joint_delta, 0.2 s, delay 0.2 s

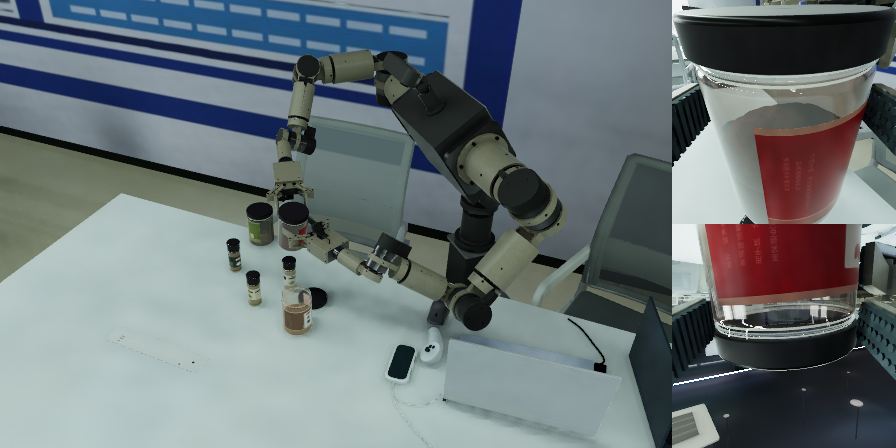R joints 32 85 131 68 71 36 27, 502 31 255, 19 94 -27, -98 20 0, 73. L joints 8 83 109 78 93 56 51, 504 54 228, 37 -93 -1, -93 -37 0, 76. Camera 927 1531 1276, -29 -77 -56, -94 35 0

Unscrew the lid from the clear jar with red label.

R463538446295319660710460 L422490500363377595601493
